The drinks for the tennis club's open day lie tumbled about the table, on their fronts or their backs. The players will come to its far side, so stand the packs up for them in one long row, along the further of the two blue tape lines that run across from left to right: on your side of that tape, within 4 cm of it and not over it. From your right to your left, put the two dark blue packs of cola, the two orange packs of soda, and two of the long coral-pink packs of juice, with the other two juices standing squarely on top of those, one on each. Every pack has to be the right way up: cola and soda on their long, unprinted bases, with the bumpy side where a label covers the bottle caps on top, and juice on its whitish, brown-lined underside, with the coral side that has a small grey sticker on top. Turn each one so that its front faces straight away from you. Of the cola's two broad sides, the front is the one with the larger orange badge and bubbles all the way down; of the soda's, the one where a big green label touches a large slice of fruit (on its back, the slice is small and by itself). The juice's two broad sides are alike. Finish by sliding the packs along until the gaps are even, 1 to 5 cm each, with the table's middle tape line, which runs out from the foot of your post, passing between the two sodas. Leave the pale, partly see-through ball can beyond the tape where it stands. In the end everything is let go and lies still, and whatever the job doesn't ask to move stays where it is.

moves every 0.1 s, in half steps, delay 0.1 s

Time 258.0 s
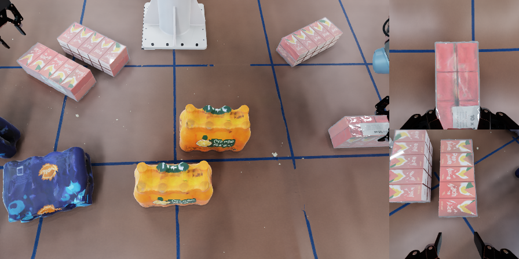C565 R352674415515598491450500413070 L659680337500600500505500400072

L500510500500500500516
L500504500500500500516
L502500501500500500516
L502472501500498500508
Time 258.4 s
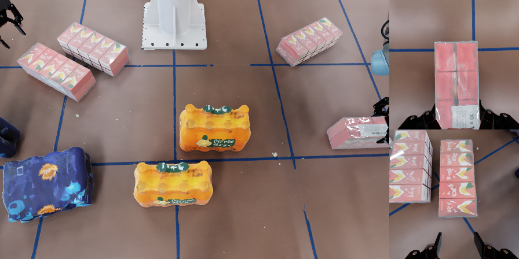C565 R352674415516598491450500413070 L659683337500600500505500400080

L504448502
L504400502
L504362502
L504340502
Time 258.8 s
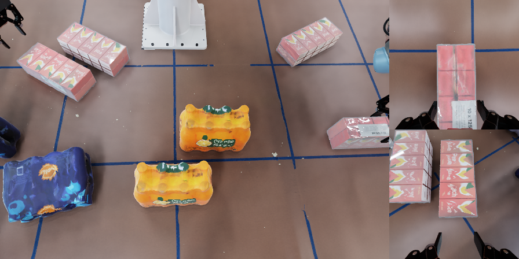C565 R352674415516598491450500413070 L659677337500600500505500400088

L503328504
L503350504
L503374504
L503412504
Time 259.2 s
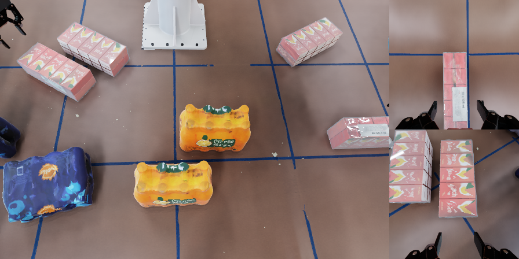C565 R352674415516598491450500414070 L659659337500600500505500400088

L503444504
L501468503
L502482501
L500490500
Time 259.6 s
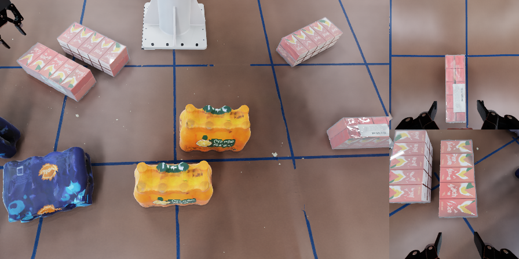C565 R352674415516598491450500414070 L660651337500600500505500400088

L500492500
L500494500
L500496500
hold
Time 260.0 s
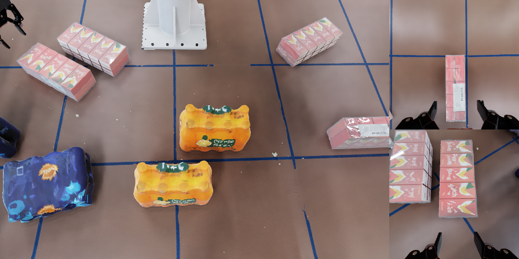C565 R352674415516598491450500414070 L660650337500600500505500400088

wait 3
R500522496 L478502505500512500500
R502542492499498502500 L454502509499522497500
R503584493 L401502517497550496500
R503620495 L356502526496574494500
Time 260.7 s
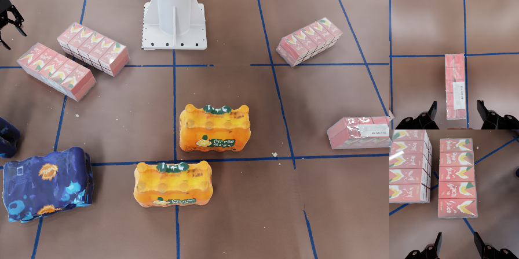C565 R352676415516598491450500413070 L657649337500600500501500400088

R514614489 L320502533495602493489
R527598484 L298502538495624491489
R549566477500504500500 L290502539494638490477
R568540470500508500500 L290500539494646490477
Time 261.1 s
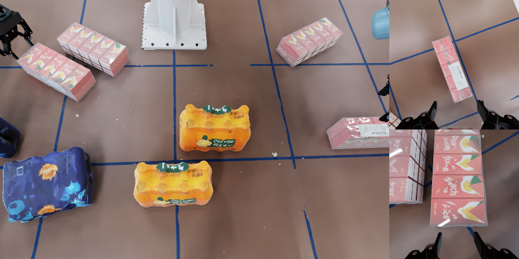C565 R354689414515598491450500413070 L638650340502600497464498407082

R590520457500508500500 L296500537492650489474
R605510444 L303500536492652489475
R619502433 L312500536492652489471
R626498427 L317500534492654489472
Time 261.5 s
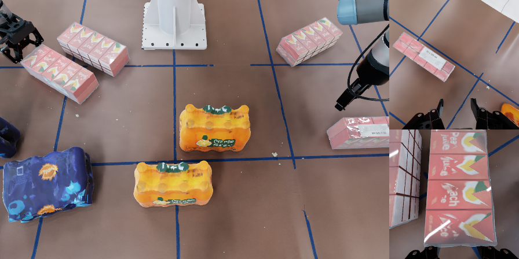C565 R363693409514599491448499415070 L614650344503600492416498445058

R628496422 L322500532491654487470
R629496420 L327500532489654486471
R632496419 L330500531487652485473
R632496419 L332500530486652487475
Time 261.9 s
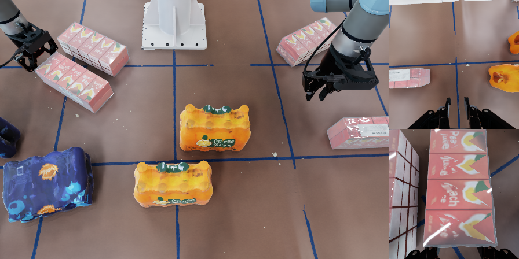C565 R376693402514599491447499415070 L595650348502599488400502498036

R632496419 L334500531485652486480
R632496419 L335500529485652486481
R630496418 L335500529483652485489
R628496418 L335500529480652486490
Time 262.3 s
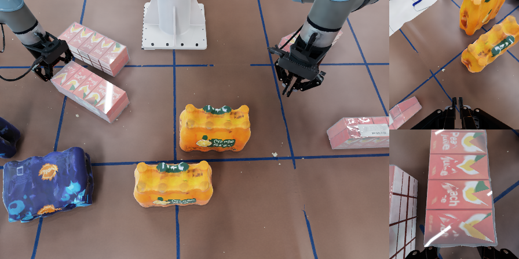C565 R393693391514598491447500415070 L572649351497598481424510564007

R628496419 L335500529476652484500
R628496419 L332500530474652485500
R629496420 L332500530472650484500
R629498420 L330500531469650485500
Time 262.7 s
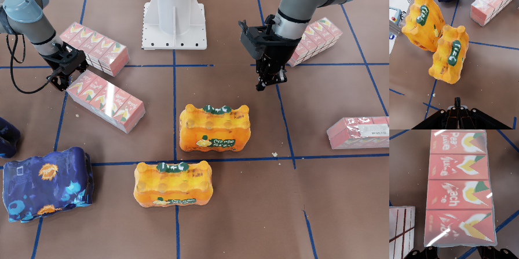C565 R408693381514598491447500415070 L553649355490597477477520595001

R618498430501502498500 L327502532466648484500
R608498441501506498500 L325500531463648484500
R567468466501506498500 L320500533459648485500
R530440488 L317500534457648484500
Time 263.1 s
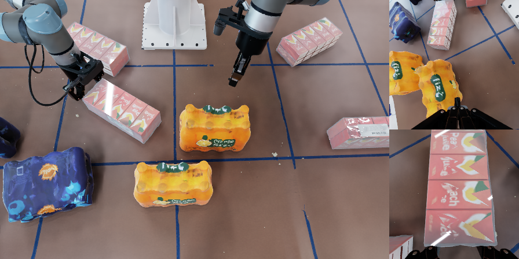C565 R423693373515598491447500415070 L532649358480594473538533587001

R511408496504504500500 L310500535451646486500
R504384500508502497500 L305500537449644486500
R512380488518500495507 L293500538444642487500
R523380475528498492507 L283500540442640487500
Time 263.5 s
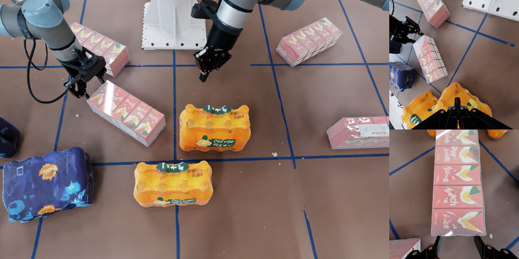C565 R426686372515598491445501416070 L513649361470591472577541548001

R556392443546496487517 L271510543437636488500
R586402413562494481517 L261518545435634488500
R613412386576494476511 L285560541437620492500
R631416366584494474510 L312600536441608494500
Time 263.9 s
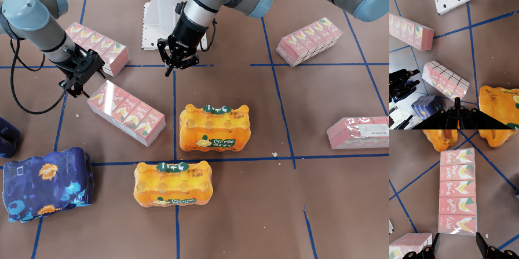C565 R431672367519598509447518417081 L483650366456585471589540480001

R623426373571494477500 L366614529451584496500
R609434388556496480500 L413618520461564497500
R577450419536498486500 L449588513474540499500
R549466448520500490500 L473560509485524499500
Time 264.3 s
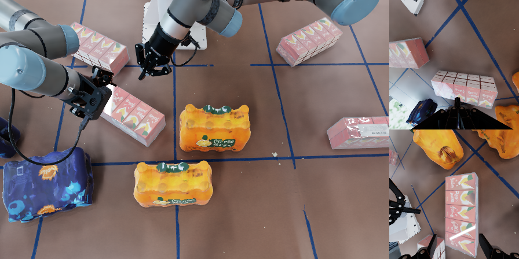C565 R444665354526589536451545425087 L466660369447580472576530442001

R527480471512500494500 L486534506494512499500
R514488485 L493518505498506499500
R506494492 L496510505
R503496495 L497506505
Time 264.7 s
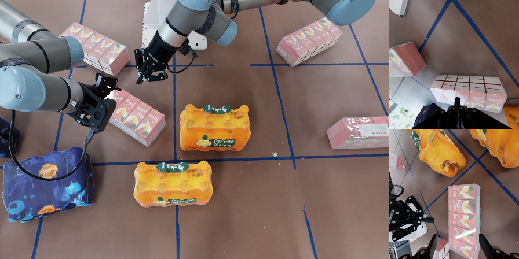C565 R449661348529585544453553429087 L463667370445579473570526433001

L498504504
hold
hold
hold
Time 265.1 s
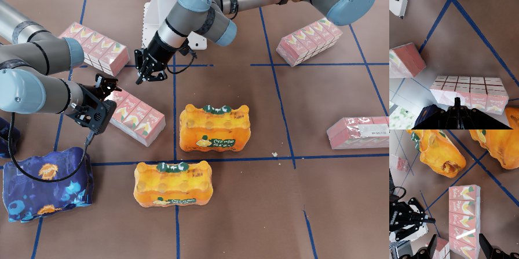C565 R450661347529584545454554430087 L463668370445579473570526433001

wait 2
R497518505 L498514504
R496534509 L495532506
R494572513 L494570508
R493608514 L494602508
R495628511 L496624505
R496640509 L498634504
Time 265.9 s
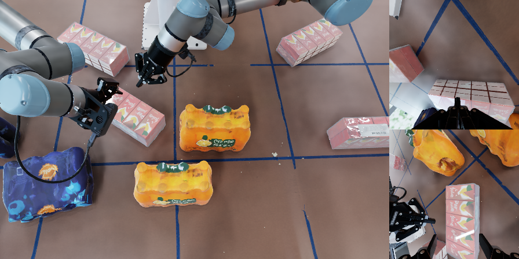C565 R449667348530585544454553429087 L462675371445579473570526433001

R497616507 L499610502
R497588505 L500584500
R509554518 L491552487
R519532529 L483530472
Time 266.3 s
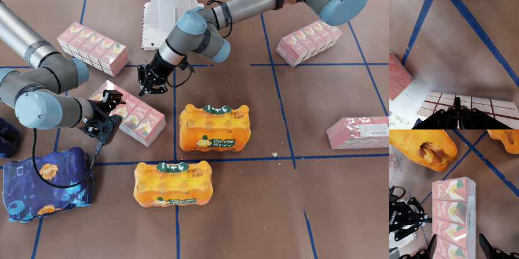C565 R449681348529585545453553429087 L462689372445579473570526433001

R522516533 L481516471
R522510533 L483506470
R516502526496500503500 L490502475497500501500
R512496521494500504500 L494502484
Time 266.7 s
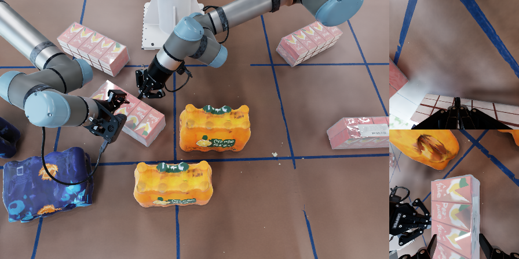C565 R451684351529585545453553429087 L460691369445579473570526433001

R511488519490500506500 L498502490495500502500
R510484520489500508500 L501502494494500504500
R512478521486500511500 L504502497494500504500
R515472525483500512500 L505504503493500505500
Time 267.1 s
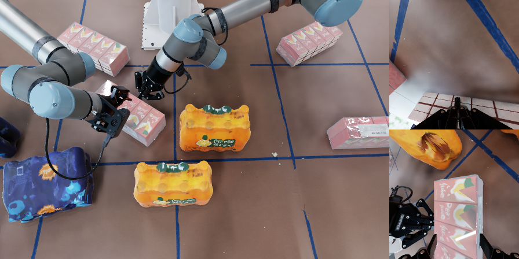C565 R452683353527587541452550427087 L459691368444578472569526433001

R518468531481500513500 L508506506491500505500
R521466535478500514500 L508506506490500506500
R524466538477500516500 L510506507490498506500
R525466541476500517500 L510506507490498506500
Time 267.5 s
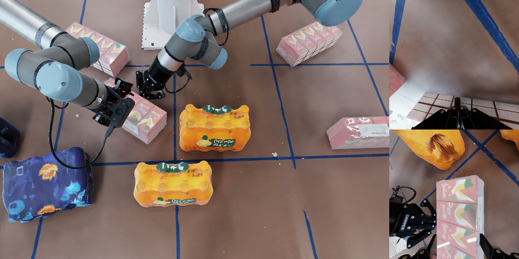C565 R454679356523591534449541424087 L459692369442576470569525432001

R528468544476500517500 L510506507490498506500
R528470547474500516500 L510506507488500506500
R528474547476498517500 L511506510488500506500
R528478547477498516500 L512504512488500506500
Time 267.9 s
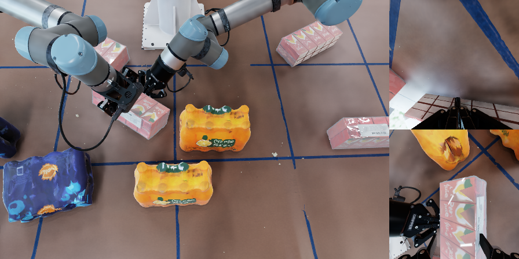C565 R456676359517595525447530421087 L460693370441574467568525431001

R527482546477498516500 L516502517491500505500
R528484544480500515500 L518502522494500504500
R528486542480500515500 L526500534
R528488542481500513500 L531500546
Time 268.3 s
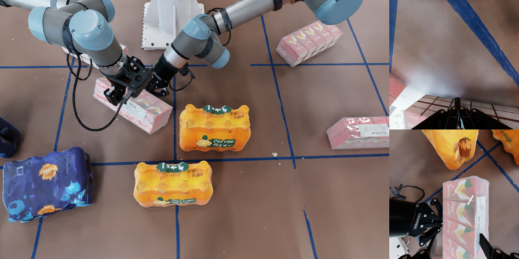C565 R460673365509599514446517418087 L462693372439571464568523430001

R530492543478500514500 L554484564
R533494547474500516500 L574466578
R537492553481500513500 L592450591
R540490559487500509500 L602438598
